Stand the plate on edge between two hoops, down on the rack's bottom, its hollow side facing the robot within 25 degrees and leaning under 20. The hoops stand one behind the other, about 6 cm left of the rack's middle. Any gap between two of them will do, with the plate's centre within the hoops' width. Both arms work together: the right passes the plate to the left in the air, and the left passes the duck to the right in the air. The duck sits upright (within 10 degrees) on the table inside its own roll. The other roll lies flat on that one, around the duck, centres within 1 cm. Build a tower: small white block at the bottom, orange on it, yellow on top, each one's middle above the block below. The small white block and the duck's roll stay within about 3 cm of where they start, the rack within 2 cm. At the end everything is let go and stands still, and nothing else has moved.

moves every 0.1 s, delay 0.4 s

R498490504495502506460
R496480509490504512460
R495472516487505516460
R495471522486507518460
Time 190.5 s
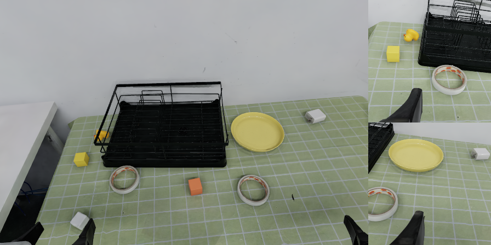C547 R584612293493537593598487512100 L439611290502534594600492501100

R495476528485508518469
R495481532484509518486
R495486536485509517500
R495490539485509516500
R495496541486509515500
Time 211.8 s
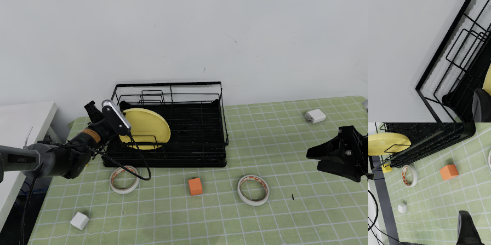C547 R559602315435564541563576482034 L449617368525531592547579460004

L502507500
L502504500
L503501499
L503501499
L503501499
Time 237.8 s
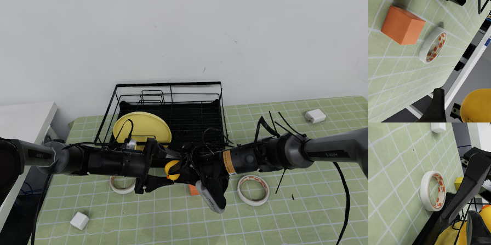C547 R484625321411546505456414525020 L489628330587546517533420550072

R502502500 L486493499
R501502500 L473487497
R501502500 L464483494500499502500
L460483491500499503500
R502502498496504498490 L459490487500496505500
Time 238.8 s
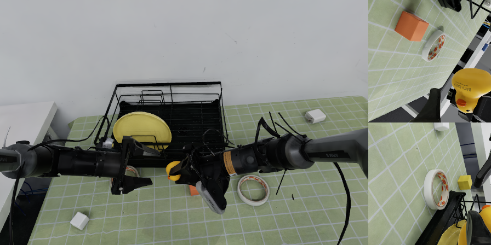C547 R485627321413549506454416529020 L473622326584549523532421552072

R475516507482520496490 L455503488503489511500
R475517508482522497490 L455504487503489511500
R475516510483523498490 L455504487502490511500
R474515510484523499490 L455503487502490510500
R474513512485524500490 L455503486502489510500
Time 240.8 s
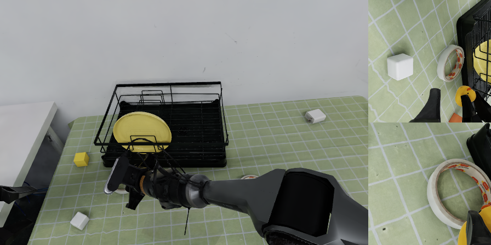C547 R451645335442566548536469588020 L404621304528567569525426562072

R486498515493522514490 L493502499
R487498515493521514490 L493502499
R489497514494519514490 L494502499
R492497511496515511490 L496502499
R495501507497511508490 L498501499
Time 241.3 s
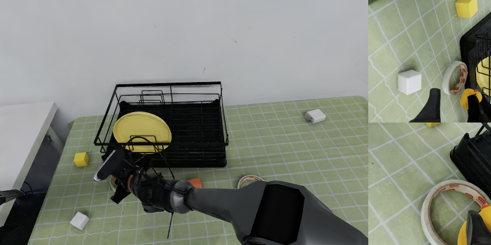C547 R446646340446562557559480578020 L400621303523568570525427563072

R496504505498507506490
R497506504498506505490
R497507504499505504490
R497506504500505504490
R496504504500504504490
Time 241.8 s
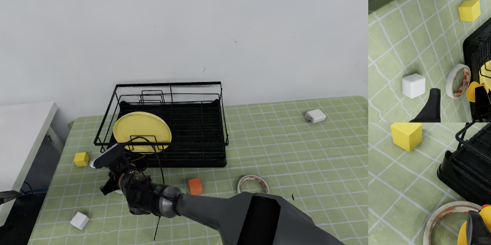C547 R444646344450559564575493566020 L398622303522569569527428564072

R497501503500503503490
R498498503
R499497502
R499497502
R499497501
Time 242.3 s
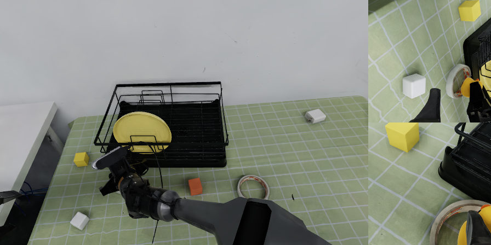C547 R442650344450558565578498562020 L398622303522569569527428564072

R499497501
R499498501
hold
hold
hold
hold
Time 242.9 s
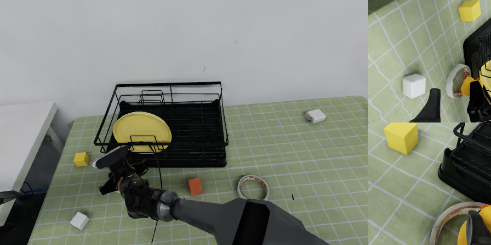C547 R442649345451557565579498561020 L398622303522569569527428564072

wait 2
R500506501500500501490
R500511501500501502490
R500514501
R501510501501500502490
R500508501
R499507500500499502490
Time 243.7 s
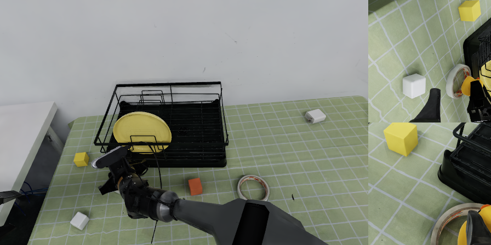C547 R442651345451557566580499560020 L398622303522569569527428564072

R499509500500499502490
R500511500
R500512500499500502490
R500510499
R500507499
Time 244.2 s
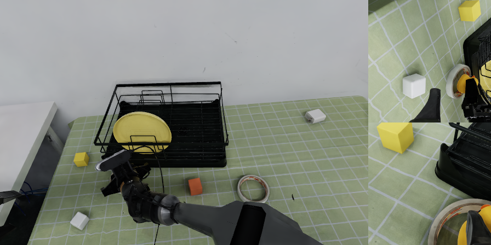C547 R443654345450555567581500559020 L398622303522569569527428564072

R500503499
hold
hold
hold
hold
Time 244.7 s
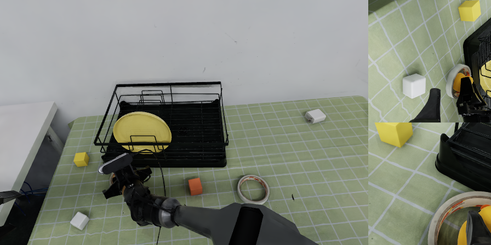C547 R443657345450554568581502558020 L398622303522569569527428564072

hold
R500501499500499500527
R500501500500500500527
R500500500500500500516
R500498501
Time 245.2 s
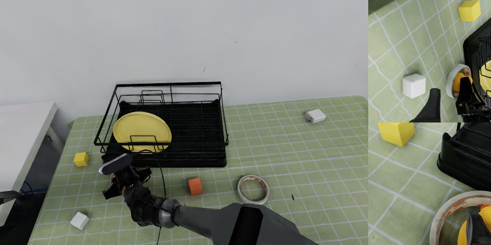C547 R442657345449554567581502559020 L398622303522569569527428564072

R500498501
R500498501
R500498501
R504486495
R508474490
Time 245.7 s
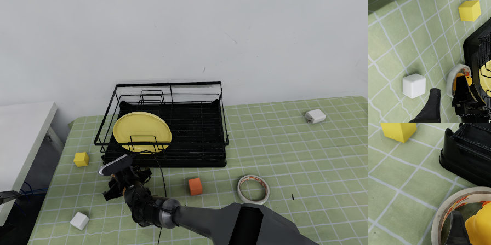C547 R442658344449555566580502560046 L398622303522569569527428564072

R518470486499499498500
R523470484499497496500
R531482483497494492500
R537493484496492490500
R539499485495492489500
R542500490496492489500
R543498492497491489500
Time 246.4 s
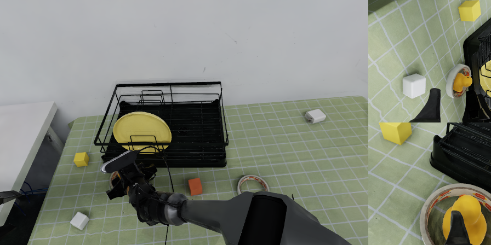C547 R450649340450558564579499562046 L398622303522569569527428564072

R543497492496492490500
R543496493497491492500
R543495494496490493500
R543496494496491495500
R543496496497490495500
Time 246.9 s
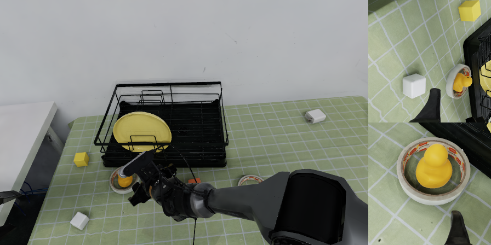C547 R467648334453570554570492571046 L398622303522569569527428564072

R544496497497490497500
R543497498497490497500
R543499499498490499500
R543500499498490500500
R542501499500489501500
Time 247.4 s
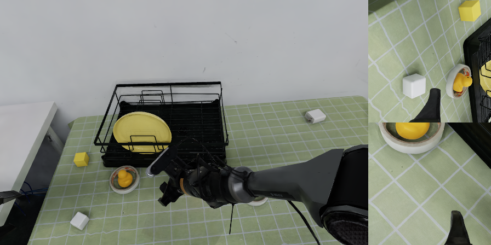C547 R485646332452576543559491581046 L398622303522569569527428564072

R542503500500490503500
R541504499500491504500
R541505499500491504500
R541506498500493505500
R540507497501494505500
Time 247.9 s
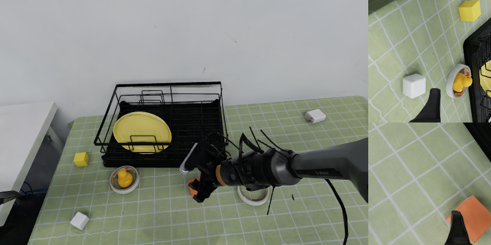C547 R503646332448578534547493588046 L398622302522569569527428564072

R539507496501495506500
R539506497501498506500
R540506498501500507500
R540507497501501507500
R541507499501504507500
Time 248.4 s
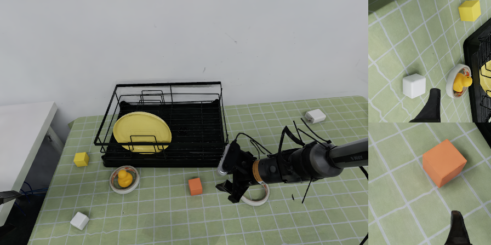C547 R521649332441576527538496592046 L398622302522569569527428564072

R541508500501506506500
R539507501501507506500
R527506501501506505500
R522505501501505504500
R519504501501505503500
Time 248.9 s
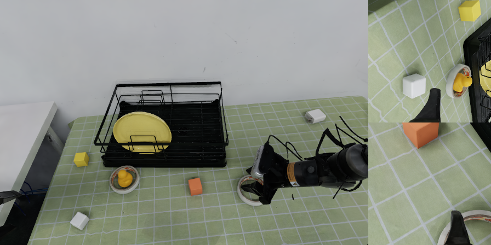C547 R538651332435570531541498591046 L398622302522569569527428564072

R519504501501505503500
R516504501500505503500
R513504501500505503500
R511504500500504503500
R510503500500504502500
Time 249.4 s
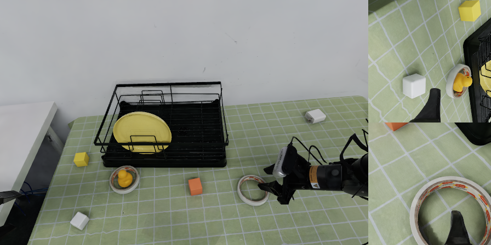C547 R549651334435566537547497588046 L398622302522569569527428564072

R509503499500503502500
R509504499500503502500
R508504499500503503500
R505504499499503502500
R503503498
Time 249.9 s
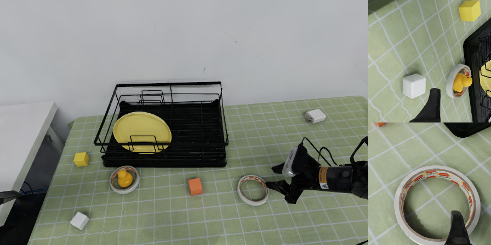C547 R553652335435565541551497586046 L398622302522569569527428564072

R501503498
R501503498
R501503499
R501503499
R501502499
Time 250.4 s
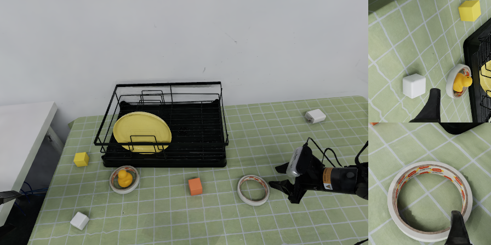C547 R555652335436564542552497585046 L398622302522569569527428564072

hold
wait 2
R492507505501499500483
R486513509501499500483
R484514512501499500491
R487508511
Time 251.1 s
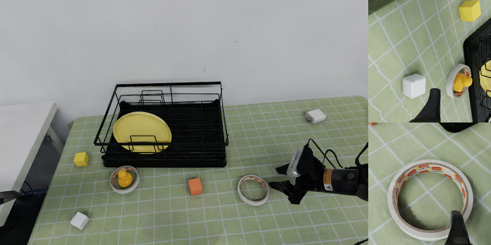C547 R556652335435564542554498584046 L398622302522569569527428564072

R489505510
R490505510
R490505509
R490504509
R491504508
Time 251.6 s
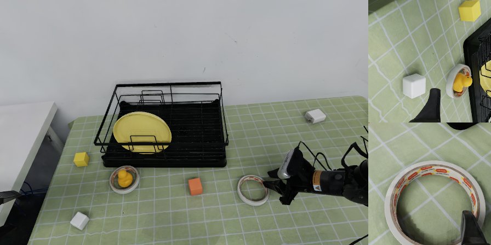C547 R552658337435564542554499584029 L398622302522569569527428564072

R491503508
R492503508
R492503507
R494502505
R496501504
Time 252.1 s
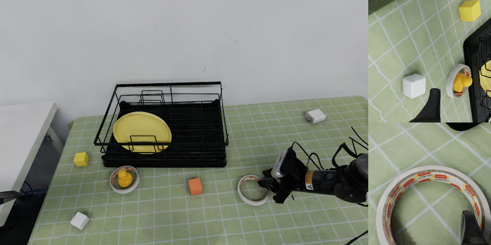C547 R549660339435564542554499584029 L398622302522569569527428564072

R498500504
R498499503
R498499503
R498499503
R499500503
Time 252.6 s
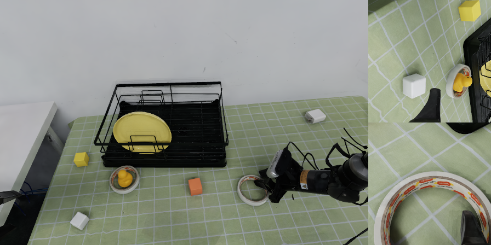C547 R547661340435563542554499584029 L398622302522569569527428564072

hold
hold
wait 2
R500500499500500500472
R500500499500500500472
R500500499500500500486
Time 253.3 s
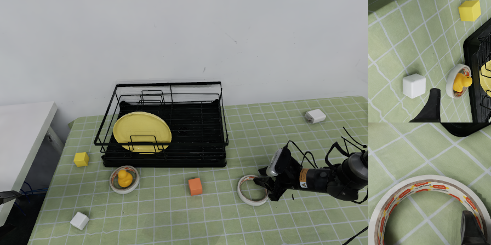C547 R547661341435563542553498584029 L398622302522569569527428564072

R501501499500500500491
R501500499500500500491
R501500499500500500491
R500486499
R499471499
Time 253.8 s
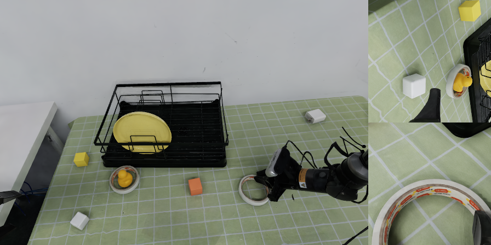C547 R546661341435563542553498585010 L398622302522569569527428564072

R489465497499499499491
R478465495499497497491
R466473493498496495491
R460479493498497494491
R459482495499498493491
R459480501501500493491
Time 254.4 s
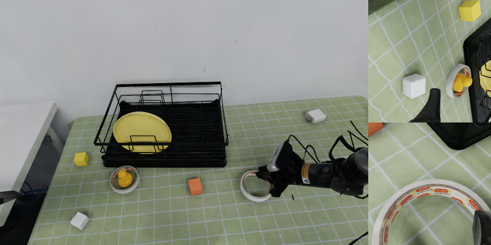C547 R545653341436565542552497585010 L398622302522569569527428564072

R459478507502503494491
R460478510502504495491
R459479511502507497491
R459480511501509497491
R459481512501510498491
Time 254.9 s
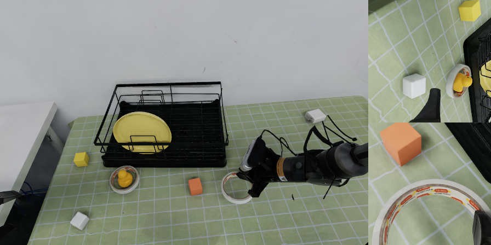C547 R528648337442573537547492588010 L398622302522569569527428564072

R458484511501512499491
R458488510500513499491
R459493508500513498491
R459496507500513499491
R458498506501514500491
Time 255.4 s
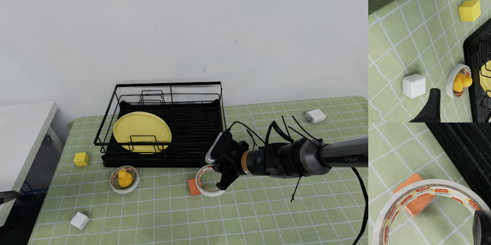C547 R511642341451575544554487583010 L398622302522569569527428564072

R459498507503514500491
R458499506503513501491
R458499506502513502491
R459500506502514503491
R459500505502514505491
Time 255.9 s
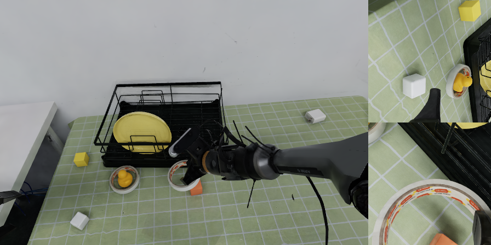C547 R493642343461577551567486572010 L398622302522569569527428564072

R459499505502514507491
R459498506503513508491
R460496506503511509491
R463495506503510509491
R469494505503509509491
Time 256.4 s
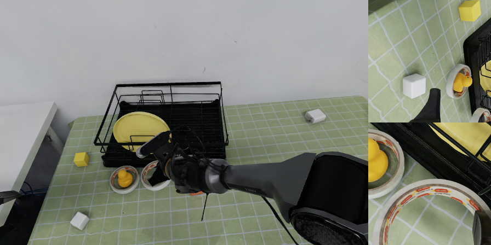C547 R475645345467574559578486561010 L398622302522569569527428564072

R474494505503508508491
R480493504502506507491
R485495503502504506491
R488497503501504505491
R490499502501503504491
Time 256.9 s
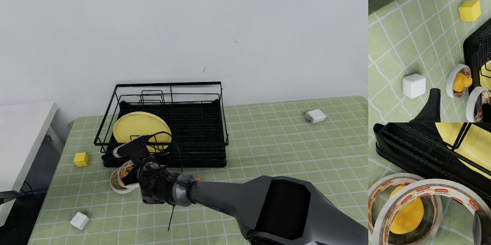C547 R461646347468568566586492550010 L398622302522569569527428564072

R491498502502503504491
R491498501502503504491
R490497502502503504491
R490495503502502503491
R493493503502501503491
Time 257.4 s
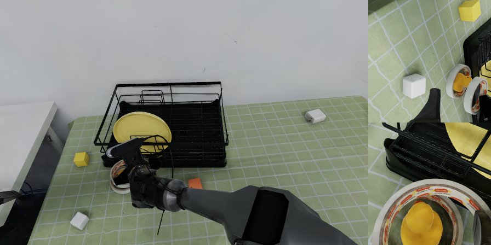C547 R456648347467566568588496547010 L398622302522569569527428564072

R496492501
R497492501
R498492501
R498492501
R498492501
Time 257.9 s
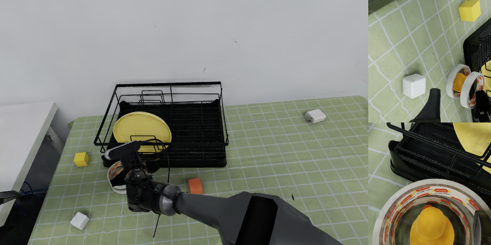C547 R454650348467565569589498545010 L398622302522569569527428564072

R498492501
R498493501
R498494501
R499495501
R499496500
R500497500
R500497500
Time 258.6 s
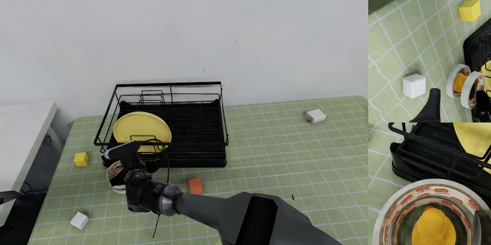C547 R454649348467564569590499544010 L398622302522569569527428564072

R500498500
hold
hold
hold
hold
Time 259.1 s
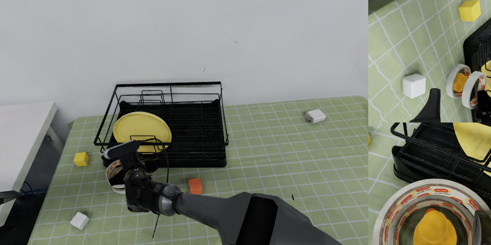C547 R453648348466564569590499545010 L398622302522569569527428564072

R500507501
R499512502500501499491
R499514502
R500514501
R501516500
R500516501
R499516501
R499516501
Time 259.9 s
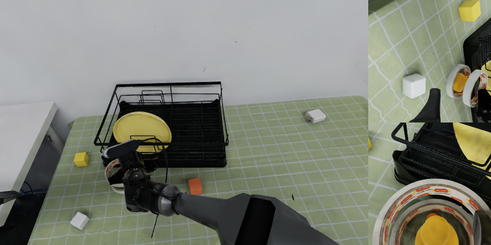C547 R453649348467563570590499544010 L398622302522569569527428564072

R500517501500501499491
R500514501
R501511500
R501508500
R501507500
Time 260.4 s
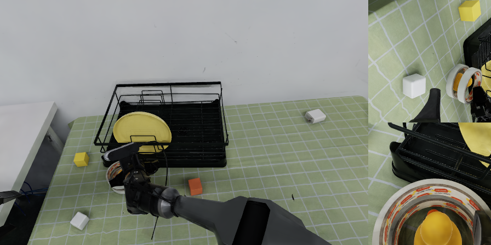C547 R452653349467563570590499544010 L398622302522569569527428564072

R501507500
R501507500
R501506500
R501504500
R500502500
hold
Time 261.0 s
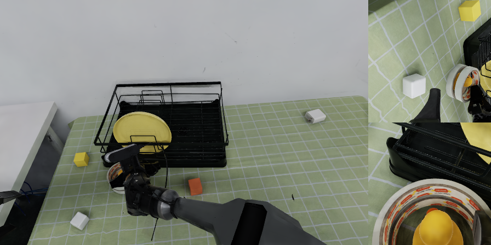C547 R453655349467563570590498543010 L398622302522569569527428564072

hold
hold
hold
R500500500500500499514 L504502501498507504488
R500500500500500499512 L509504502497514508488
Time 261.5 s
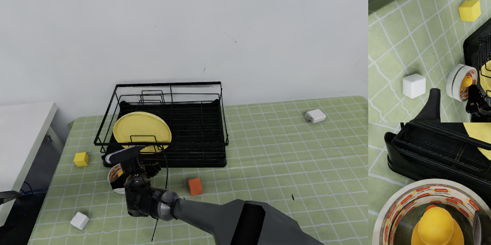C547 R453656349468563570590498543010 L398622302522569569527428564072

R500500499500500500508 L512506503496519511494
R500502498 L513508503495521512500
R500503498 L512508502495522512500
L512508502496522513500
R501487500 L512508502496522512500
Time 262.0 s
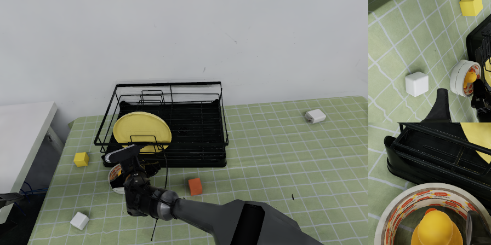C547 R453655349468563571590498543021 L401623303526572565537431562061

R501473499 L512508502496523512500
R509465498499501500500 L512508502496523512500
R517460497500502500500 L512508502497523512500
R527466495499503500500 L511508502497523512500
R533472494499504501500 L511508502497523512500
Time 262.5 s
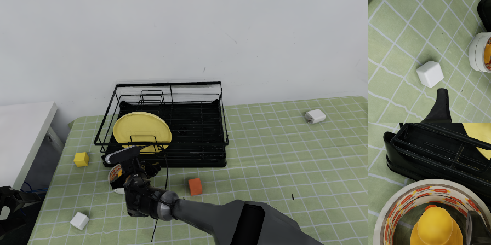C547 R453655349469564570590497543021 L407625304532579552565442549061

R536476494500505501500 L511508502498523511500
R536477495500504502500 L511508502498523511500
R537477496500504502500 L511508503498523511500
R538478496500505501500 L510508504498523511500
R538479496500505501500 L510507504499523511500
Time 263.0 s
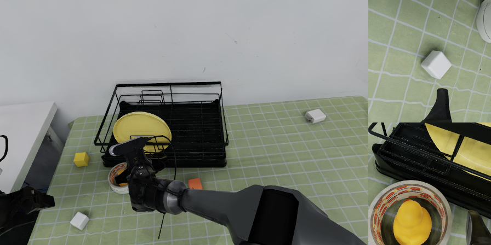C547 R464643345473566570592496539021 L414628304534586537585455527061

R538480495500505501500 L510507504499523511500
R539481495499505501500 L511507504499523510500
R539481495499505502500 L510507505500523510500
R540482495499505501500 L510507505500524510500
R540484495500505501500 L510506506500524510500
